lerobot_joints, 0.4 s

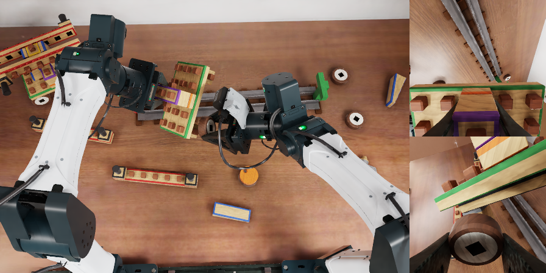R joints 22 89 56 -12 -47 -24, 313 13 203, 17 87 -47, 94 -28 -18, 51. L joints -8 103 96 -64 29 -77, 389 118 229, 22 -52 -83, 86 -30 42, 31. Camera 31 29 898, 35 0 -94, -3 -100 -1
{"right_j1.pos": 22.3, "right_j2.pos": 88.6, "right_j3.pos": 56.4, "right_j4.pos": -11.9, "right_j5.pos": -46.9, "right_j6.pos": -24.4, "right_grip.pos": 54, "left_j1.pos": -7.6, "left_j2.pos": 102.8, "left_j3.pos": 96.1, "left_j4.pos": -64.1, "left_j5.pos": 28.6, "left_j6.pos": -77.2, "left_grip.pos": 33}

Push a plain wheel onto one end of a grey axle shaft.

{"right_j1.pos": 24.5, "right_j2.pos": 89.6, "right_j3.pos": 56.1, "right_j4.pos": -10.0, "right_j5.pos": -44.6, "right_j6.pos": -22.8, "right_grip.pos": 10, "left_j1.pos": -7.7, "left_j2.pos": 102.8, "left_j3.pos": 96.1, "left_j4.pos": -64.1, "left_j5.pos": 28.4, "left_j6.pos": -77.2, "left_grip.pos": 0}
